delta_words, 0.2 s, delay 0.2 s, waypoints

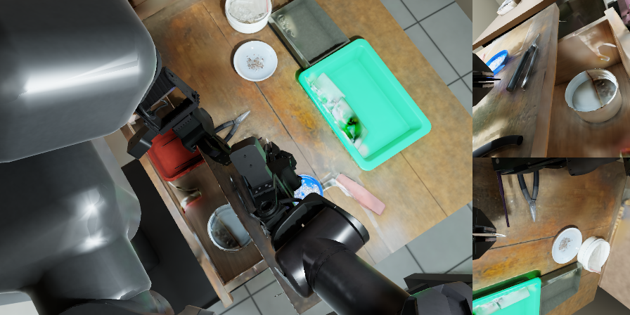R 71 859 229, 0 66 75, 87 -37 32, 2. L -18 901 227, 64 63 -43, -9 62 78, 5. Camera 961, 0 97 24, 100 0 0

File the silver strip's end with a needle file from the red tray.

R right 2 away 1 tipaway 2 ccw 6 tipright 3 close 2 L right 4 up 6 near 6 tipaway 0 close 5
